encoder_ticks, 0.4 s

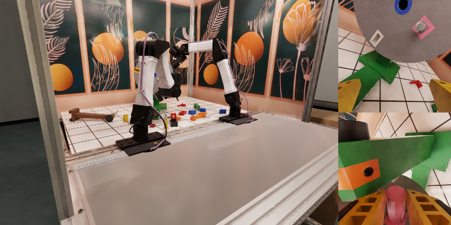R joints 17 111 108 -51 -29 58, 452 -95 234, 37 60 -71, -40 -59 -70, 25. L joints -63 102 37 55 -48 -35, 301 -7 155, 97 -24 -11, -16 -87 47, 93. Camera -667 608 328, 80 -54 -26, -55 -83 0
2243,3311,3275,1469,1720,2708,25,1332,3206,2468,2678,1496,1644,93

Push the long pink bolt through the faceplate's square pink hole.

2239,3360,3359,1391,1715,2681,15,1332,3206,2468,2678,1496,1644,93
